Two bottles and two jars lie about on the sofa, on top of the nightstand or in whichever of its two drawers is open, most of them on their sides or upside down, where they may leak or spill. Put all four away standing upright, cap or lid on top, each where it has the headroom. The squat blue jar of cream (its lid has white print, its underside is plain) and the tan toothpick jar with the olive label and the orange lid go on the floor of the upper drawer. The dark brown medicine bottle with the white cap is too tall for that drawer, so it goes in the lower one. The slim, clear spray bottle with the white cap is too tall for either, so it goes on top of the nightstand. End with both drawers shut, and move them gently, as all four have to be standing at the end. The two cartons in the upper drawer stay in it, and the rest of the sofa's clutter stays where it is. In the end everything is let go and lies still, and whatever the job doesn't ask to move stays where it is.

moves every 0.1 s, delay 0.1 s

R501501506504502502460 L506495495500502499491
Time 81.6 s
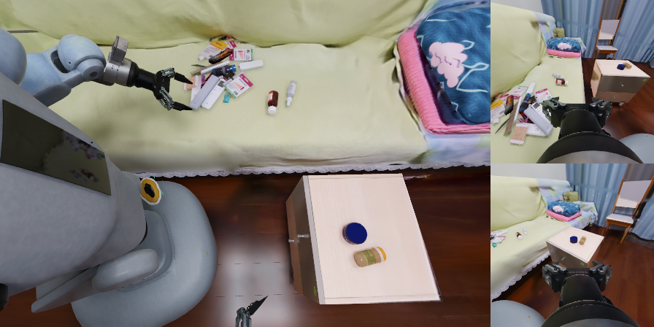C567 R523649224565557551561502420104e384610176 L461649372581558507508500400103e328609313

R502502511507504504460 L511490490499505498491
R503509515512505507460e507504497 L520490483499506497493e496496525
R504516516514506508465e508503494 L525494480500505497500e497497528
R503527515514507510477 L527499473499506498500
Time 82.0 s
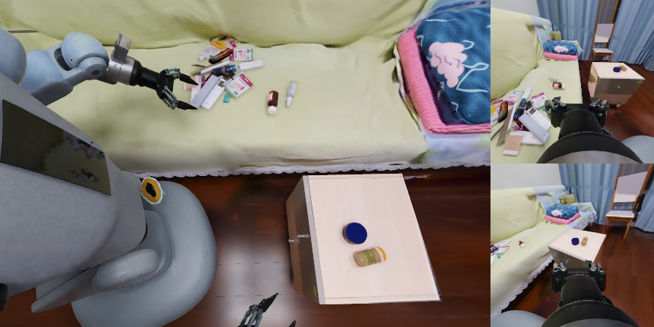C567 R524652229564555554554519418053e386613177 L468646367583556502502500400095e328610318

R503529518514507510488 L528500473499505498500
R504529519513506509500e509510502 L529500476500505498500
R504529519513505508500e511505494 L529500475499505498500e510509525
R503531518511504507500 L528501476499504498500e510508527
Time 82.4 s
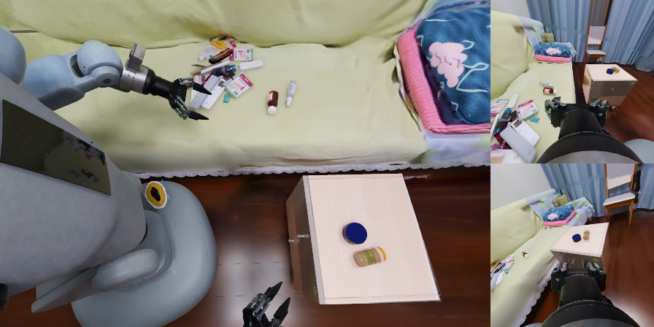C567 R526662237562551559543541420041e389618179 L479646358584553496496499400095e332614326

R504531518511504507500 L527504474499504499500
R505530518511504507500e513510499 L527504474499504499500
R506530517510504507500e515506493 L528502476500504498500
R504532517509503507500 L528503476500504498500e519513522
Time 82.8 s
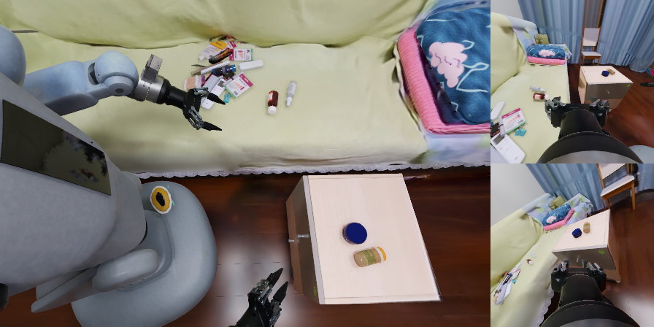C567 R528674244561548563534556425041e394622180 L489647349585552492491499400095e338619334

R504530518510504506500 L528504476499504499500e520512524
R505530518511504506500e516510499 L527505475499504499500
R506530518511504507500e521508492 L528504475499504498500
R506533516509503507500 L527505476499504499500
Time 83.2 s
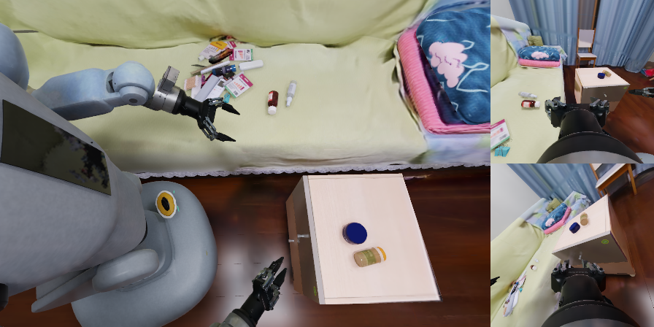C567 R530685251560543567525570433041e400626181 L500649340585550487486498401095e347625341

R506531519510503507500 L527505477499503499500e527514517
R508530518512503507500e522513502 L528504477500503498500e527512518
R508529518512504507500e526511499 L527505475500504499500
R509531517512503508500 L527505476500504499500
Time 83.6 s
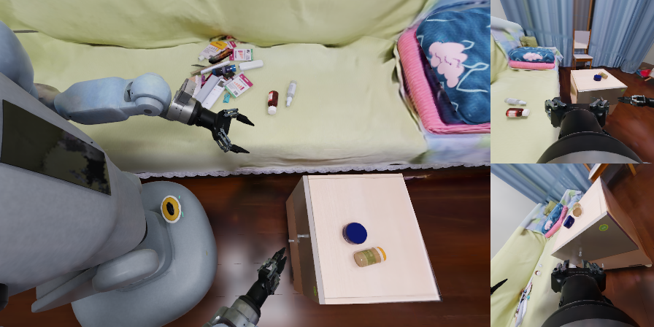C567 R533696258560537571515582444041e408631183 L511651331585549483482498402095e357631345

R510529520515503508500 L528505476499504498500
R512522514513504507500 L528506476499504499500e530511509
R509516510510503506500e521507500 L528506477499504499500e531509511
R507509506508502504500e519502492 L527505477500504499500
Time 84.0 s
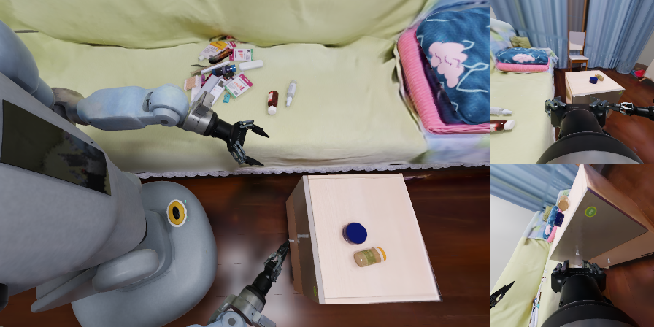C567 R537703265560529574504592461041e415636187 L522653322585547478477497403095e369636346

R505508504505501503500 L527506477500504499500
R502506504503501502500 L527506476500504498500
R501503503502501502500 L527507477500504498500e530506505
R500501502e508497491 L527507476499504499500e531505507
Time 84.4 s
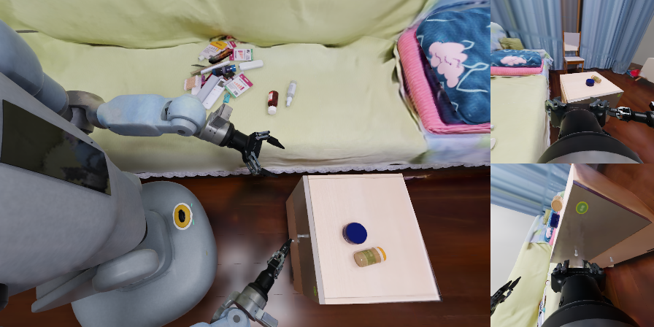C567 R539705266561527575501594465041e420636185 L532656313585545474472498404095e381640347

R500501501e509496488 L528507477500504499500
L528506476500504499500
L527507476499504499500
L527507477499504498500
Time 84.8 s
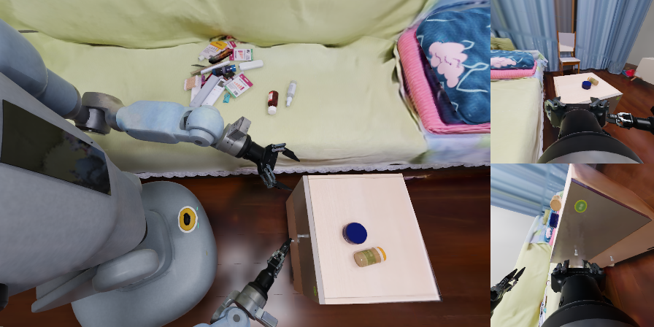C567 R539705267560527575500594466041e421636183 L543658304584544469467497406095e393641348

L527508477500505498500e531499506
L526509477500505499500e533497509
Re505498494 L527508478500505499500
Re505498494 L527509478500505499500
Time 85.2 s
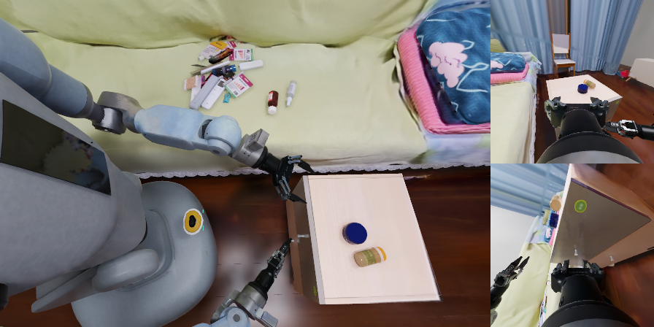C567 R539705267561527575500594466041e421636183 L553661295583542463461497408095e405641349

L527509476500506498500
L526510478500506498500e533493504
L526511479500506498500e534491506
L516507488500504499500
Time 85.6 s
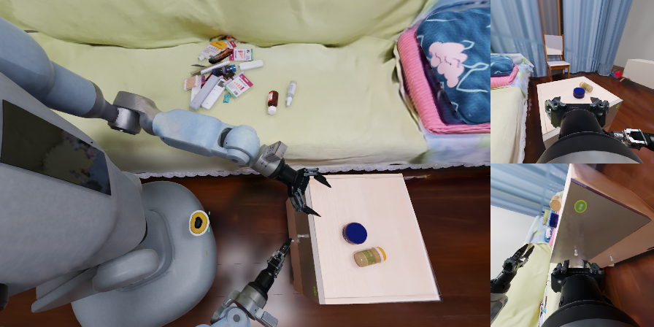C567 R539705267560527575500594466041e422635181 L564664286581539456453498412095e416640348

L513508488500504499500
L515507486500505499500
L516508486500505499500e524492503
L511504493500503499500e517492507
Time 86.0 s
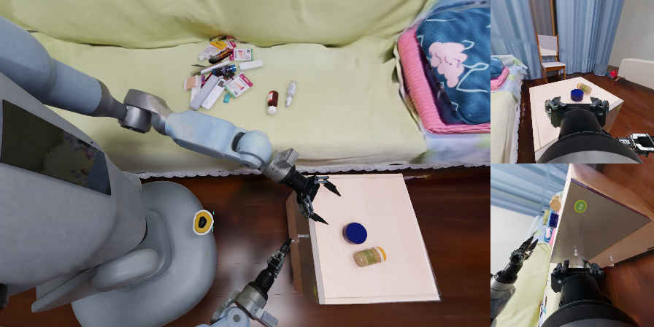C567 R539705267561527575500594466041e422635181 L569666281579537451448498415095e424638349

L507507495501504499500
L506508496500505499500
L507507496500504499500
L506505495500503499500
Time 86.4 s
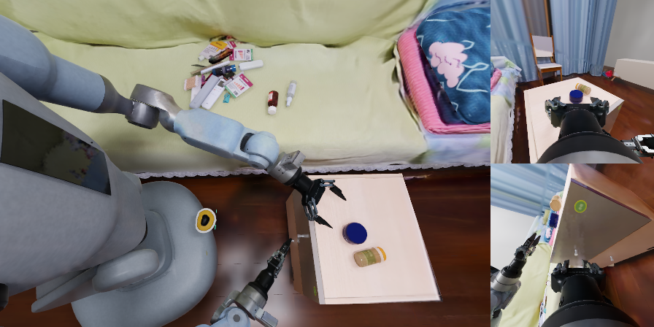C567 R539705267561527575500594466041e422635181 L572669279577536447443499418095e429635351

L504504494500503499500e512493506
L504504496500503499500e512492508
L504505498501504499500
L504505498500503499500
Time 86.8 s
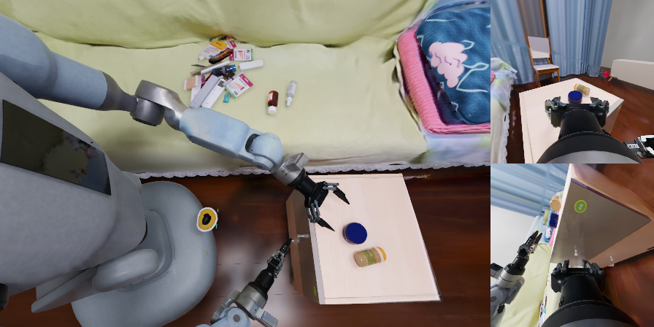C567 R539705267561527575500594466041e422635181 L574670277575535443439500420095e433633352

L504504498
L501502497
L500500498e504497504
Le503496504
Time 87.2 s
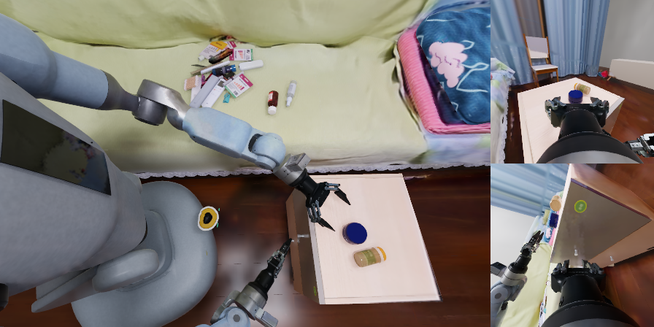C567 R539705267561527575500594466041e422635181 L574671276574534442439499421095e434632352

hold
hold
hold
R508502503 L508508494
R515504506 L516515487501501500500
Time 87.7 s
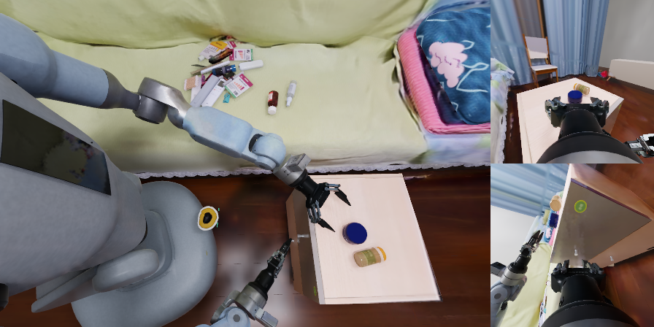C567 R540706267561528575500594465041e424636182 L576672277574534442439500421095e437632351

R520505510 L520522480
R520507512 L521524481
R515507512 L516522487
R511505511 L512517491e519492489
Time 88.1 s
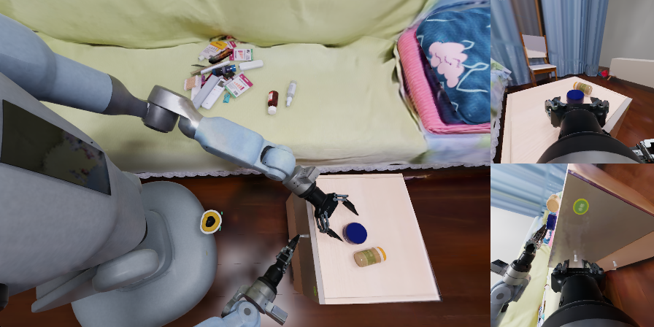C567 R548708271561527575500594466041e429638186 L583680269574534442438500422095e444630344

R505504507 L508510495e514492496
R503502505 L505507495
R501502502500499500460 L502503497500500500460
R500501502500499500460e505499497 L500501497500500500460
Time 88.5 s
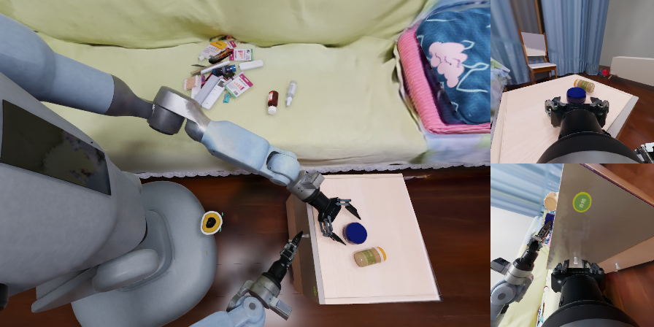C567 R549709273561527575500594466030e432640187 L585683268574535442438500421085e448628341

R499501500500499500471 L500499498500500500460
R500500500500500500488 L500500498500500500460
R500499500500500500488 L499500498499500500460
R500499500500500500488 L499499498499500500460
